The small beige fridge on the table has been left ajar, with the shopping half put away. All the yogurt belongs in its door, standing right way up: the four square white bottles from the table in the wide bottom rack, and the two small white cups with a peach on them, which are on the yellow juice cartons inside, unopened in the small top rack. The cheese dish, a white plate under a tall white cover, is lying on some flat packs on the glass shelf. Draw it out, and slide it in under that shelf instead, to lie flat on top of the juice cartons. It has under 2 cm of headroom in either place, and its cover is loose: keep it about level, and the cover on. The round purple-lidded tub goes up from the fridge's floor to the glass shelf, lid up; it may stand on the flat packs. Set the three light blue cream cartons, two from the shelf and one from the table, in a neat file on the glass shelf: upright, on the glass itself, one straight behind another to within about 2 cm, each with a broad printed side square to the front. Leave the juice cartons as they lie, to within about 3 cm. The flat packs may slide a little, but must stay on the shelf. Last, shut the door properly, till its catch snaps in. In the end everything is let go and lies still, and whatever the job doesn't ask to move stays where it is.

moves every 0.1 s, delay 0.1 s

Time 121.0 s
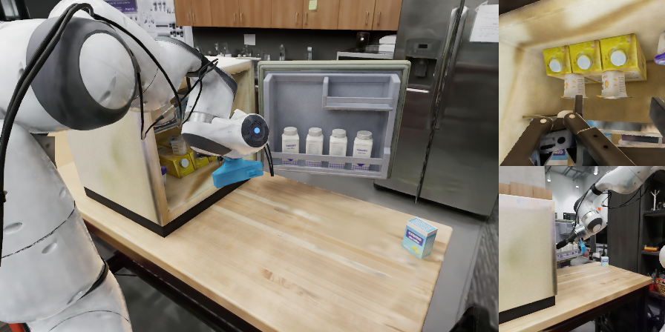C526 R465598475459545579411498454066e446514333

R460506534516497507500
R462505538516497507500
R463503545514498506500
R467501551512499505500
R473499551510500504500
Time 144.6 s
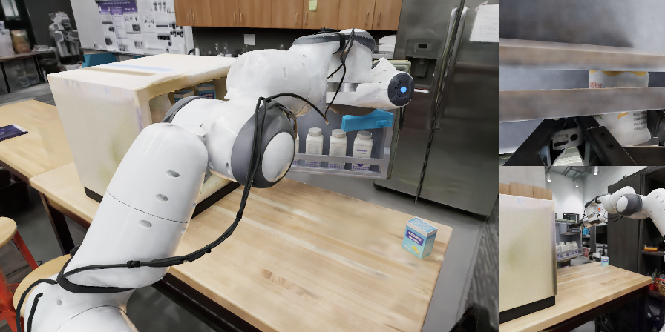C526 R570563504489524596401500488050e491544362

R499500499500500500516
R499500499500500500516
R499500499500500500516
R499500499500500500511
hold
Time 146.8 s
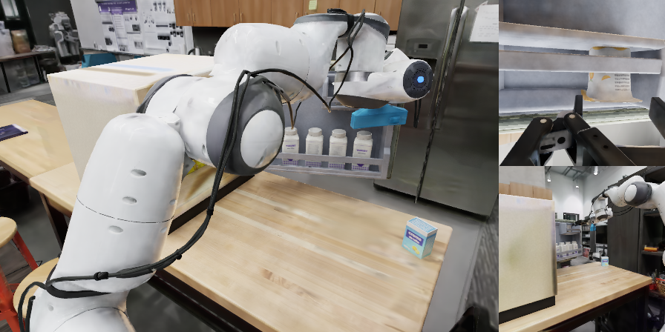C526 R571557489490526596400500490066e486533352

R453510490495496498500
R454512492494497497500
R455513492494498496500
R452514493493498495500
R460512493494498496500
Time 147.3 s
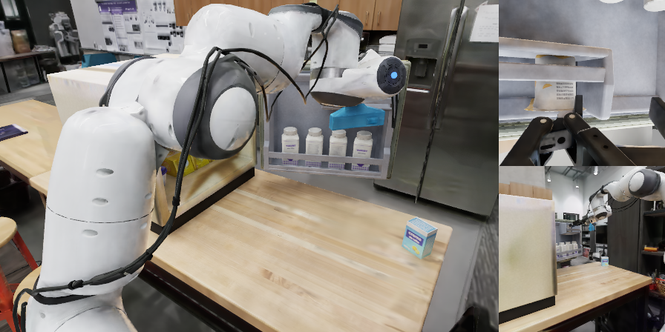C526 R555559488487532594401500486066e477526348

R459512493494498496500
R458513493494498496500
R454515494493498497500
R462512494494498497500
R461512494495498498500
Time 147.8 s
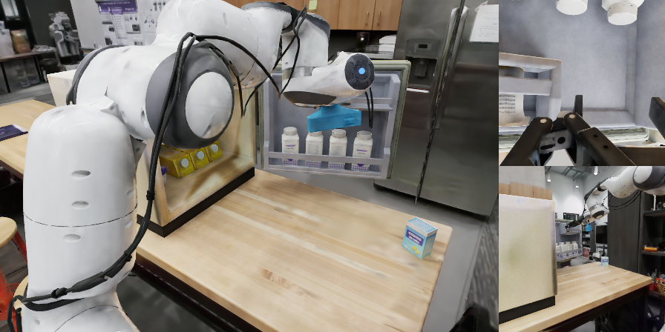C526 R539564489486539591401503483066e470522345

R460513494496499499500
R455516494496499499500
R463514494497499499500
R462514495
R461514495499499500500
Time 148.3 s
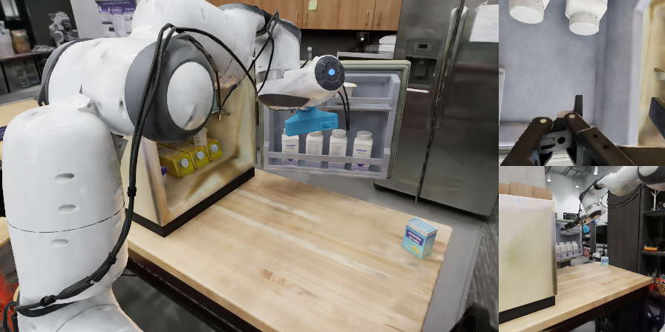C526 R525568490484543589402504481066e465519343

R457516496500498500500
R465513496
R464514497
R464515497503499500500
R459517498504498500500
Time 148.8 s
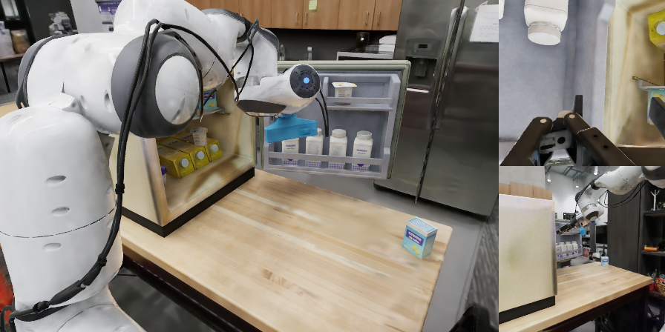C526 R511574491482544588402503479066e461518341

R467514497503498500500
R466515498504499500500
R465515499505499500500
R461518500506499501500
R469515499505499500500
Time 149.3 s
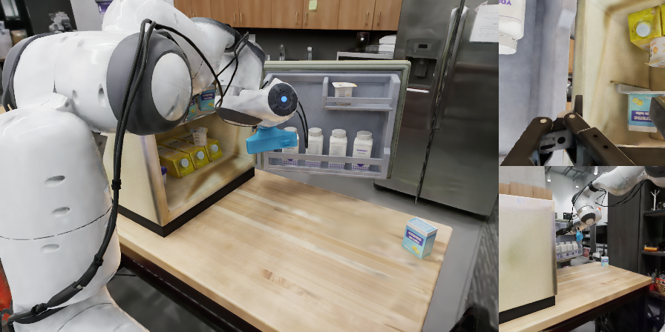C526 R498580493479541589403501477066e458517341

R469516499506499500500
R468517500507499501500
R463520501508498501500
R470516501506498501500
R469517503507498501500
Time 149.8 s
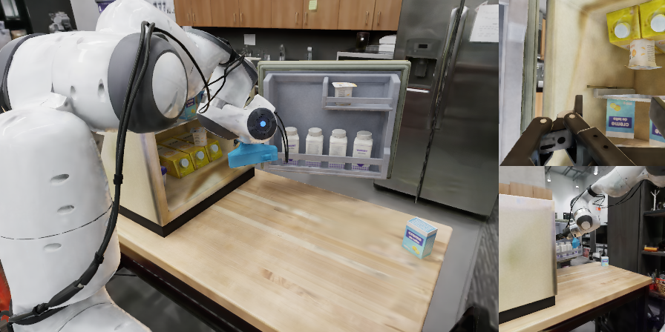C526 R486587494477535591403501475066e456517342

R468517506508498502500
R463520508509498502500
R471517507508498502500
R472517513508498502500
R472515518508498502500
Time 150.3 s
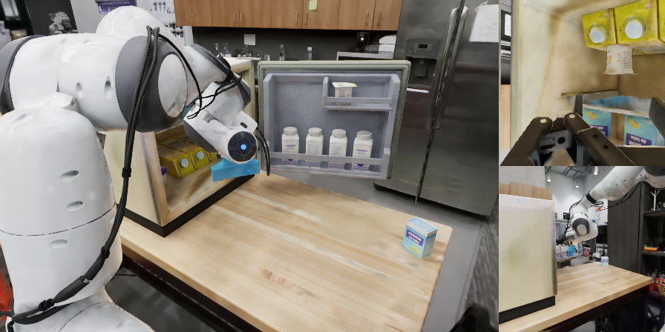C526 R472595495474529592404500473066e456518345

R469516523508498502500
R470516532508499501500
R474513541507499501500
R481509545506500500500
R487506550505501500500
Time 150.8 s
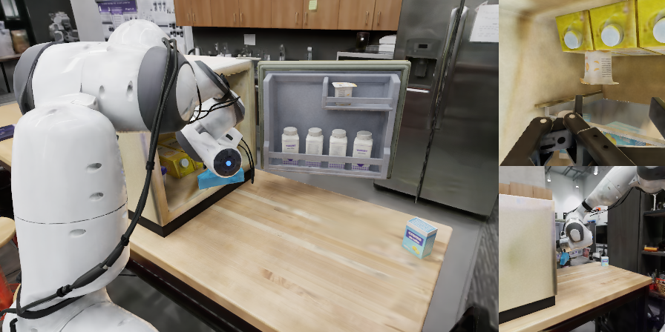C526 R459602501470523593405499470066e457522351

R493505550504502500500
R496505548503502500500e502524537
R499505542502503499500e499522533
R500504537502503499500
R501503532502503499500
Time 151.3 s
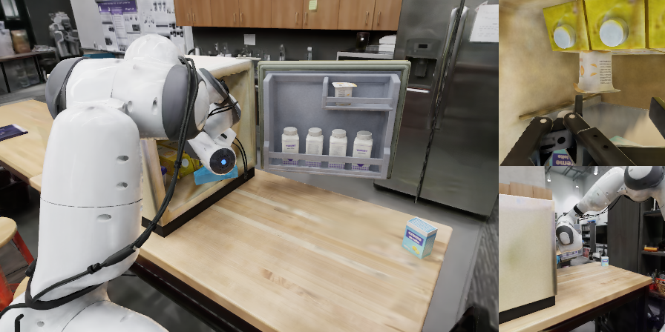C526 R454604513469520593405499469066e459527361

R503501528502503499500
R505501524502503499500
R505501522501503499500
R504501520501503499500
R504501520e492511515
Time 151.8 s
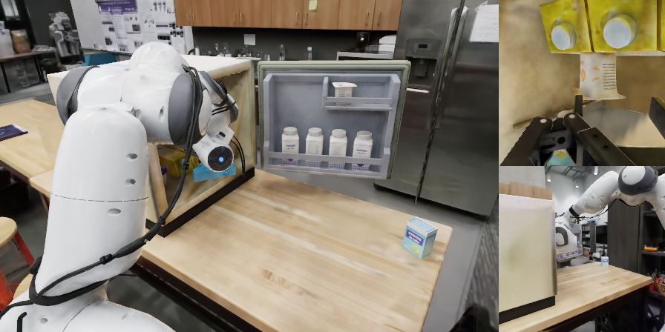C526 R452605520469520593405499469066e459531366

R503501520e491511515
R503501517
R503500514
R505499511
R507499509501503501500
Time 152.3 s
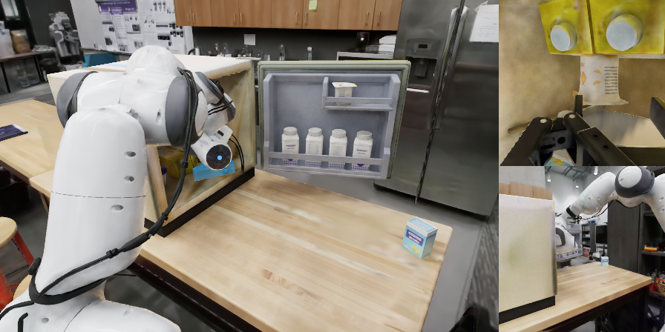C526 R451605523470521593405501469066e457533369

R506499507
R503500505
R501500503
hold
hold
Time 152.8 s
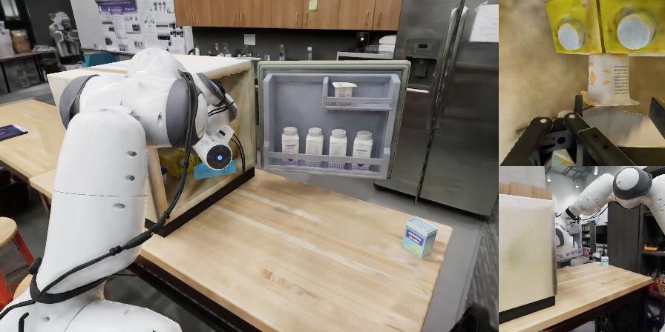C526 R453605525472520594404499471066e457534370

hold
hold
hold
hold
hold
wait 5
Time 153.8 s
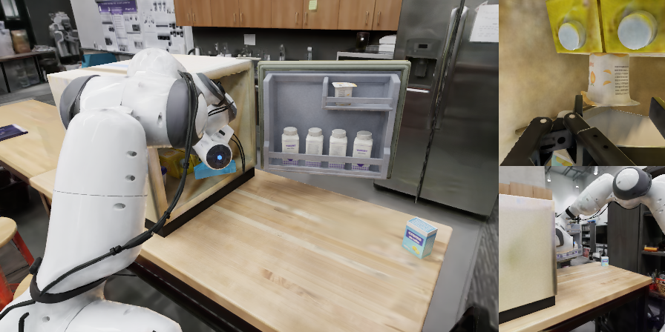C526 R453605526472520594404500471066e456535371

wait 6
R497504506499502500506
R494508514498504500506
R491510523497504499505
R489511531497503499500
R492509529
R495508529e488523523
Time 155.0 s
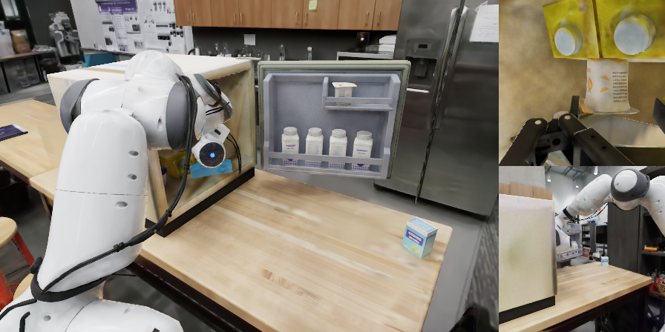C526 R451606528475522594403500475072e455536372

R498507528e488523521
R498506527
R497504522
R497504520
R499503519
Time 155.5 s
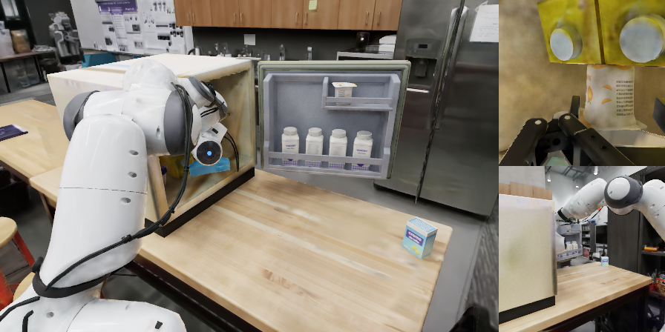C526 R449608535476523594403502475072e452542378

R499503519
R499504519
R498504519
R498505516
R498504513
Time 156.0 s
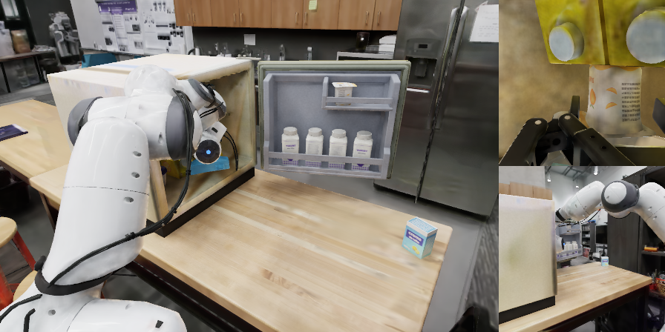C526 R449608538477522595403501476072e452545380

R499504511e493511508
R499503509
R499503508
R498502507
R499502505
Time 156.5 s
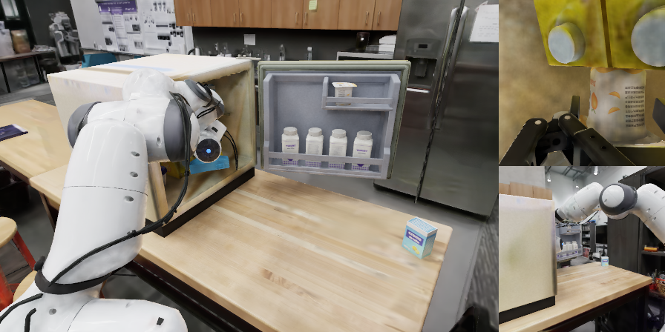C526 R448609540477523595403501476072e450547382

R501502503
R502501501
hold
hold
hold
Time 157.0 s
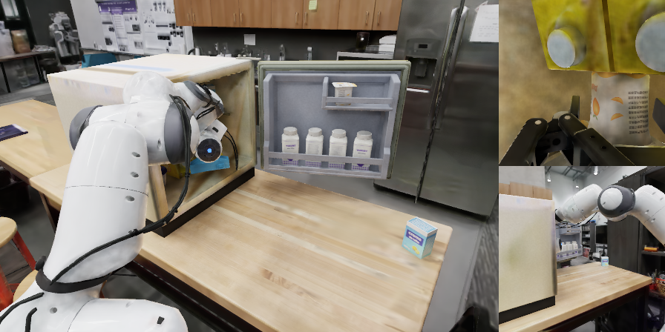C526 R448610542476523594403500476072e450548383

R499499498
R499500498
R499499498
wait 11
R500501498
R500501498
hold
hold
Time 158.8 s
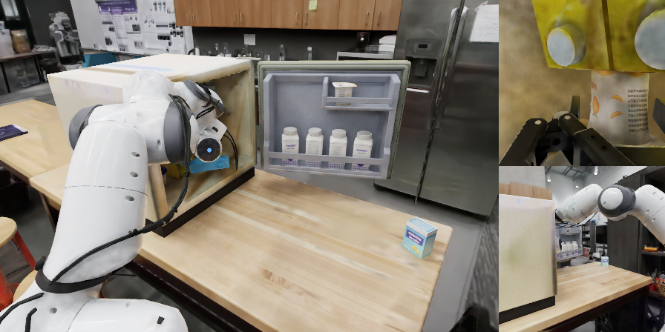C526 R448609542476523594403500476072e450548383

hold
hold
hold
hold
R500500501501500500460
R500500501501500500460
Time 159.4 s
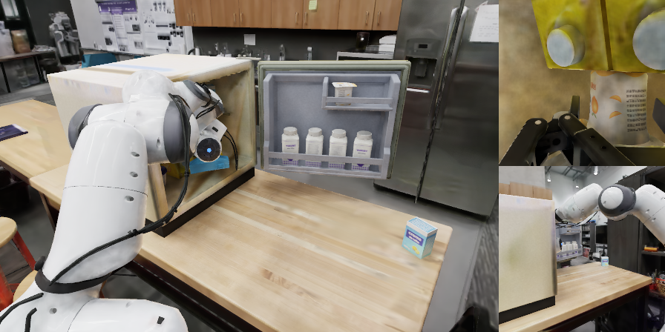C526 R448609541476523594403500476071e450548383

R500500501501500500460
R500500501501500500460
R500500501501500500460
R500500501501500500460
R500500501501500500460
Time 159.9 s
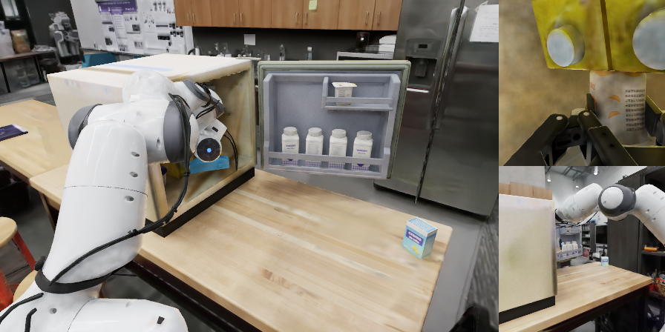C526 R448609541477523594403500476047e450548383

R500500501501500500460
hold
hold
hold
hold
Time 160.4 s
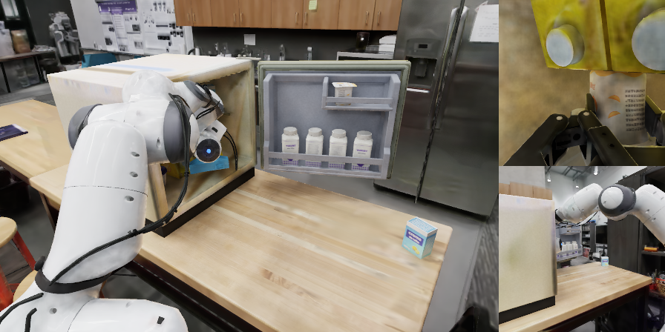C526 R448609541477523595403500476047e450548383

R501497501502500501490
R501495501504500501490
R503492491505500501490
R505490481506500501490
R509490466504500501490
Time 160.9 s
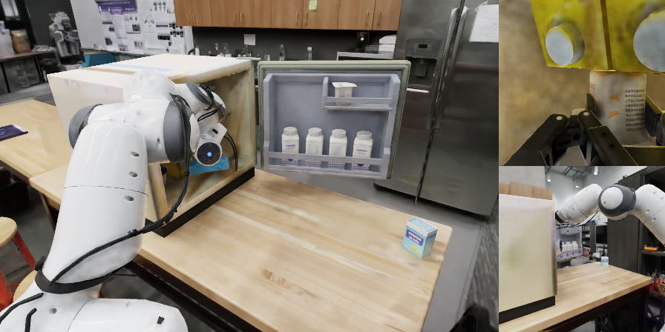C526 R448609541476519595403500476047e450547382

R511489454
R511488449e496458463
R510488444e494457459
R507488442
R504490443
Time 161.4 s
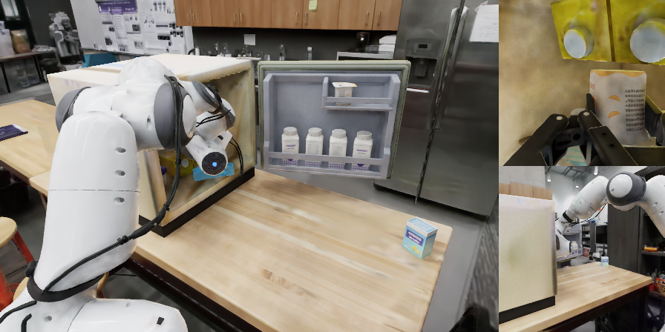C526 R454607529477516596403500477046e451537374

R504490443
R505490443
R505490445
R510487447499500500490
R515484449499501500490
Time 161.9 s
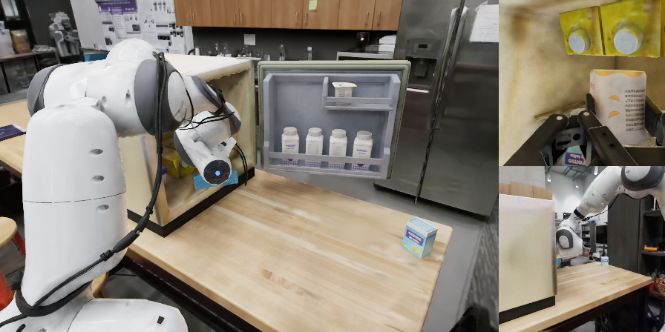C526 R458606511477516596403500477046e451527361

R518482451498501500490
R524479457497502500490
R528477463496502500490
R532476467495502500490
R522482476495501501490
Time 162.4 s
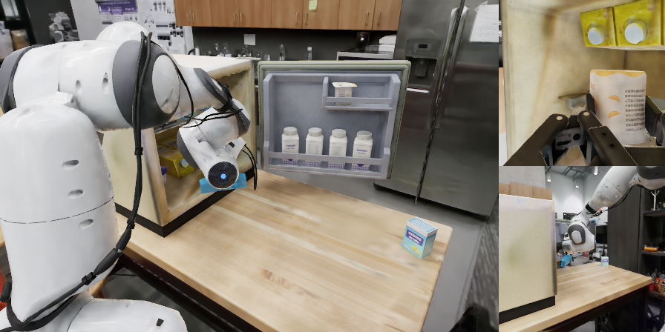C526 R468601497482518597402500482046e452520349

R524481481494502501490
R527481483492502501490
R533479484491503501490
R527482488493503501490
R530479489493504501490
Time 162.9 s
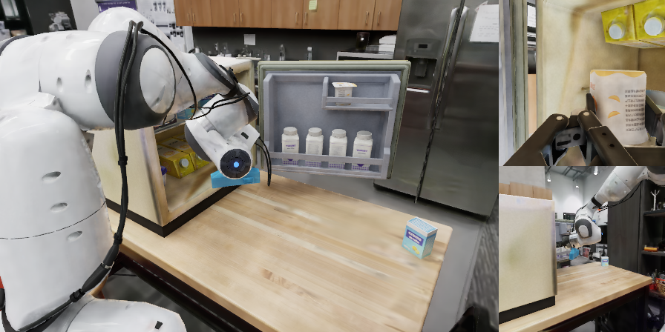C526 R479595491486523596401499486046e453517342

R532479490493505500490
R538477489492505500490
R531479493493504500490
R534476493494505500490
R537476494494506500490
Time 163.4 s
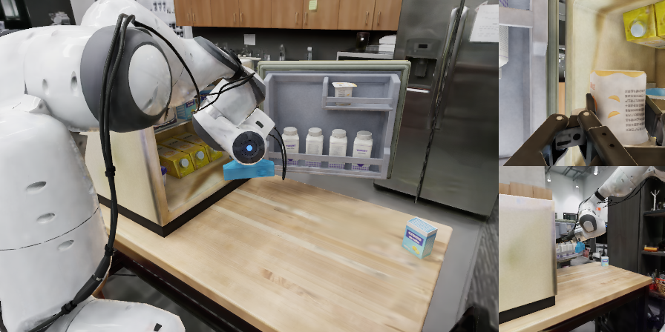C526 R490590486490528595401498490046e453516337

R542474493494507500490
R534477496495506500490
R536476495496506500490
R538476495496506500490
R544474494495507500490
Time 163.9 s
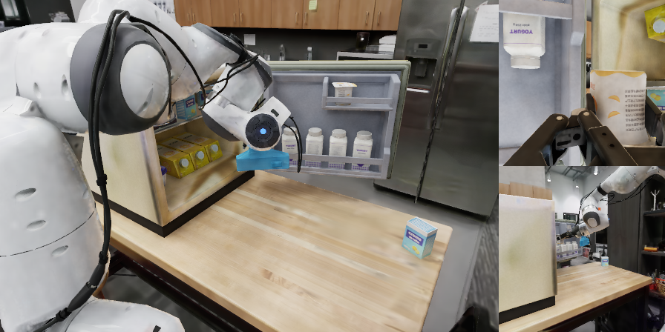C526 R503583482496533594400498496046e454515334

R536477496496506499490
R537475496497506499490
R539474496498507499490
R545472495498508499490
R537476497499507499490
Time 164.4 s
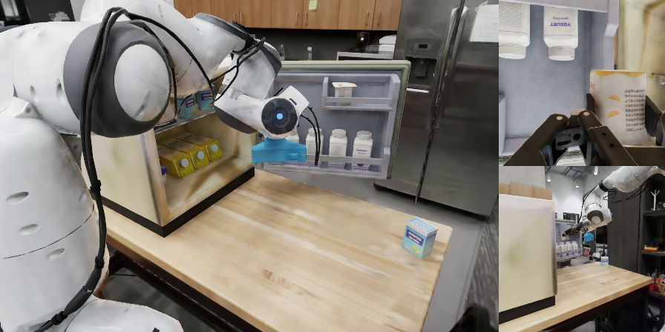C526 R516577479501536593400498502046e455515333

R539475497500507499490
R541475497500507499490
R546473497500508499490
R538476499500506499490
R540477500501506498490
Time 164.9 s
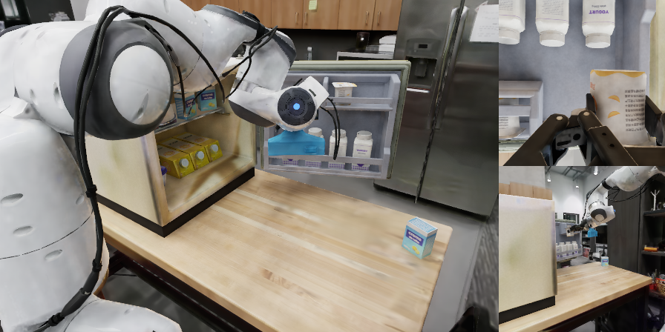C526 R529571475508534594400498509046e456515332

R542477501502507498490
R548476501502507498490
R540480503502506499490
R542480504503506499490
R544479505504506499490
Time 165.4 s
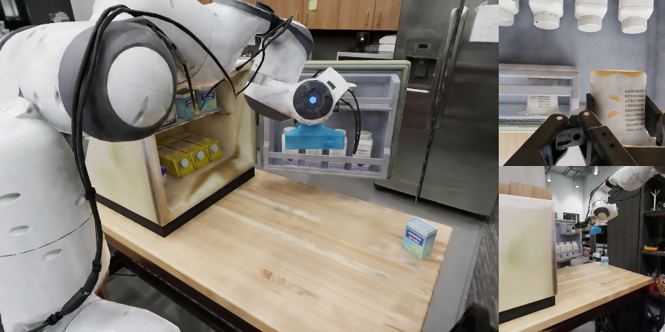C526 R542565471515531594401500516046e458515333

R550476505505507499490
R542479506505506499490
R543479506506506498490
R545478506506506498490
R550476505507506497490
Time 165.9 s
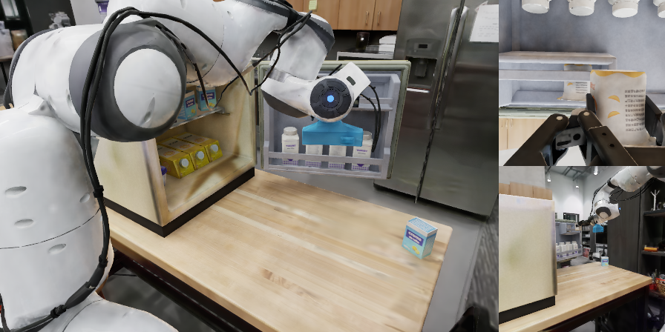C526 R555560469522526594403499523046e460516335

R542479506506505497490
R544479506506505496490
R545478506506505496490
R550476505507506496490
R542480506505505497490
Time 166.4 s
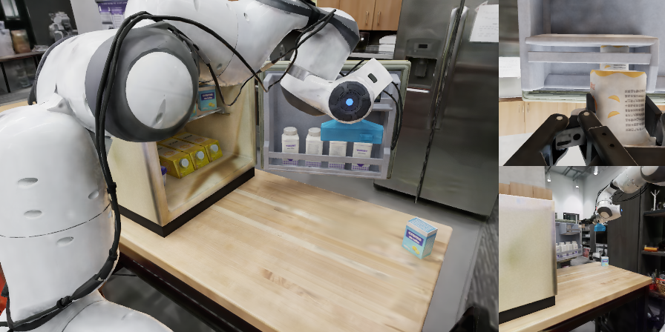C526 R568554467528519594404499529046e464518339

R543482514505505496490
R544483522505505496490
R546483527506505496490
R542488538505504497490
R537492548504503497490
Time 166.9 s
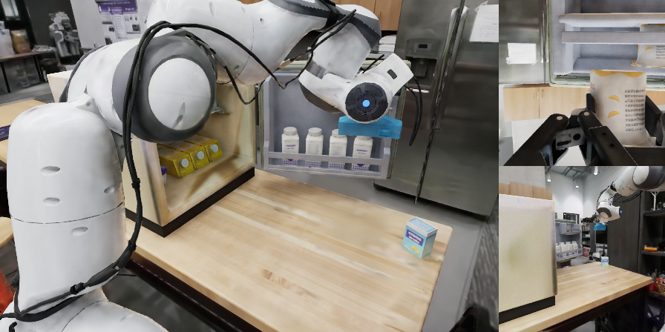C526 R581549469535512593406499535046e468521345

R530495550503502497490
R526497553502501498490
R524498550
R523497546
R521497539502503500490
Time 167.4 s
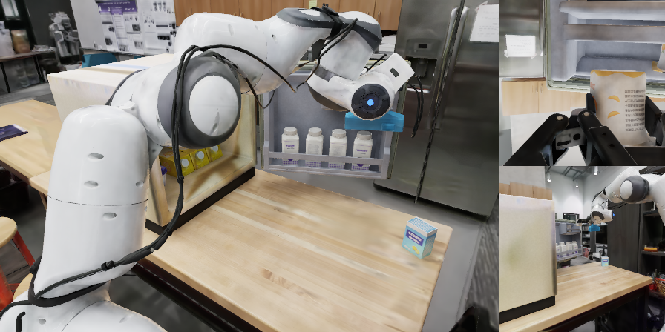C526 R587549481535508593406501535046e474529356

R520497533501503500490
R518496528501503500490
R516495524501503501490
R515495520501503501490
R514496518501503501490
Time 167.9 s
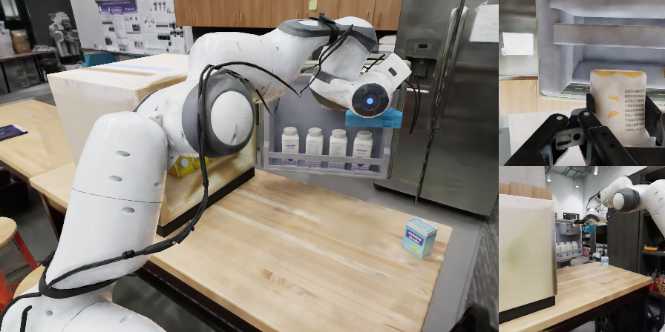C526 R590550492534507594406501534046e478537365

R513496517501503501490
R512497517
R512497516
R511497513
R510497510
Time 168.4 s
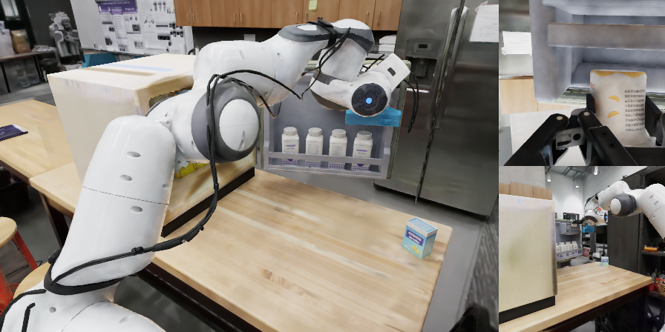C526 R591550496535506594406500535046e480541368

R510496507
R509496506
R509496505
R508496505
R506495506
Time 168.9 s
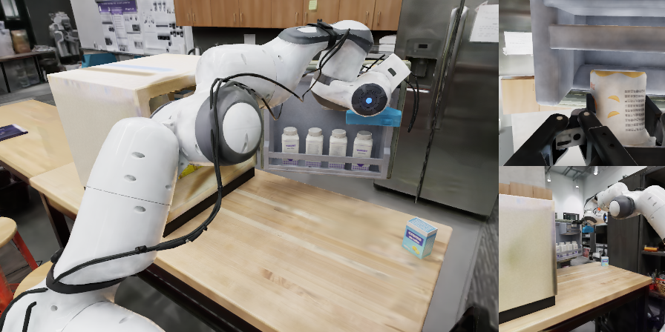C526 R592551496535506593407500536046e481542369

R503493506
R501492505
R499493502
R499495500
R499498499
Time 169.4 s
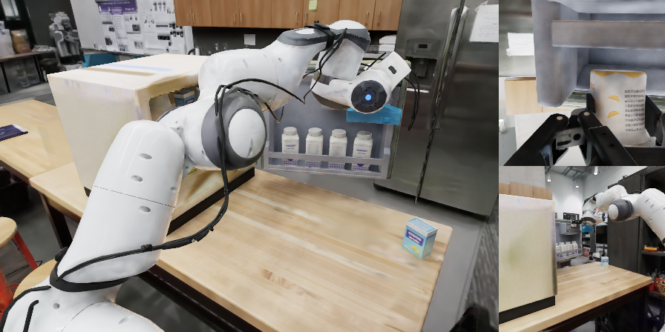C526 R594550498537506593407500537046e482545370

hold
hold
R498501499
R498501499
hold
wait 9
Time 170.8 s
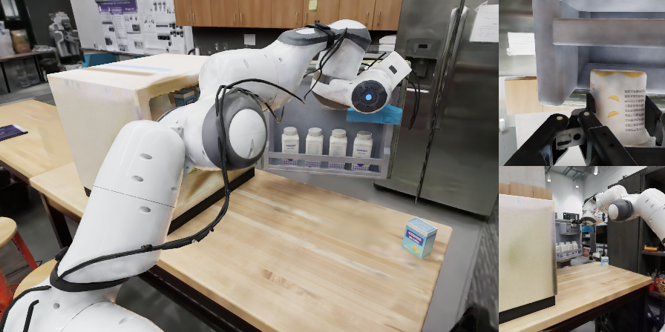C526 R594550498537506593407499537046e482545370

R498499499
R498498500
R497508501
R497517502
R497517502
R498517501
R500515500
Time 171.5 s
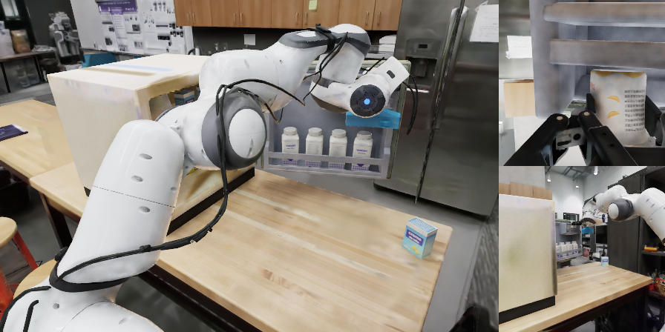C526 R594553498537508593407500537046e482545370

R500510500
R500510499501500500490
R500508499
R500507499501500500490
R500506499499499501490
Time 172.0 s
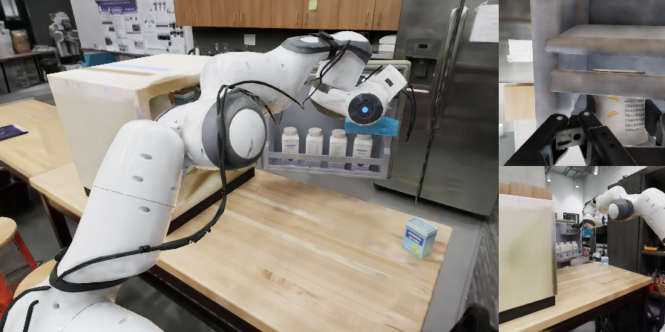C526 R593559498537509592407501537046e482545370

R500504499498499502490
R500503500497499502490
R500503500496500503490
R500503501495500504490
R500504501495500504490
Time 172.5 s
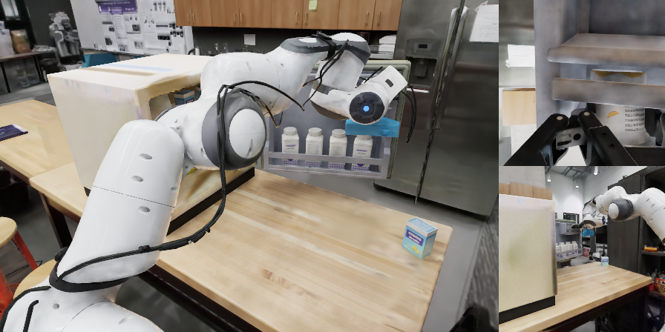C526 R593561498536513592407502536046e482545370

R501504500495501504490
R503504500495501504490
R504505500494502504490
R504505500494502504490
R504505501496502503490
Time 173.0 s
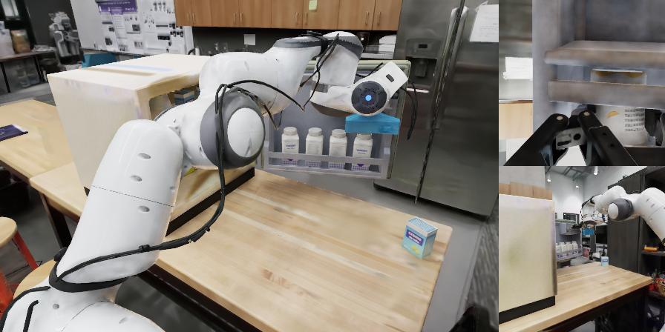C526 R593562498535520592406501535046e481545371

R504504501498502503490
R504504501
R505504501
R505503502
R504503502
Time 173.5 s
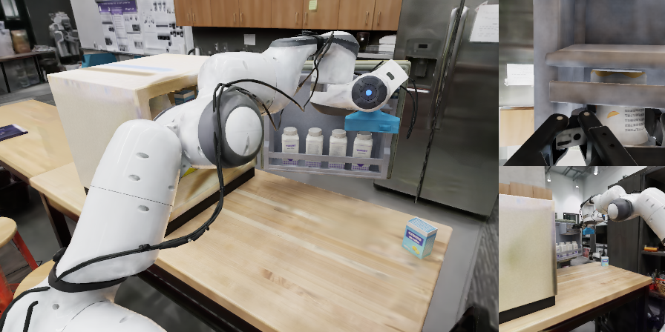C526 R593562497535523591407500536046e481545371

R503502503
R502501503
R502500503
R502500503
R502500503
